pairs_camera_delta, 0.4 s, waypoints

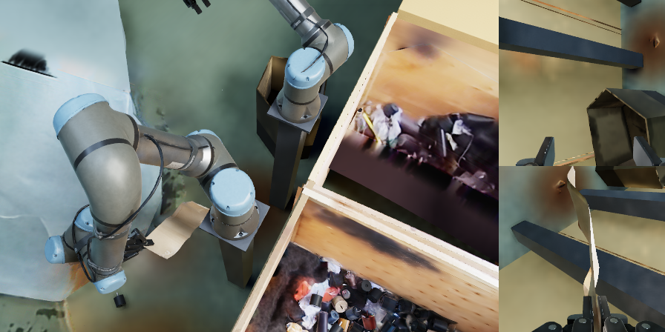R -325 252 1392, 64 7 77, 52 -77 -37, 8. L -184 -639 1750, 57 77 29, -54 9 83, 72. Camera 2197, 0 -43 -90

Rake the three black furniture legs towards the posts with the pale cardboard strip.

R: position x=-7 y=+7 z=-3 rotation rx=-1.5 ry=-0.2 rz=+0.5 grip=-8 | L: position x=+0 y=+0 z=+0 rotation rx=+0.0 ry=+0.0 rz=+0.1 grip=+1
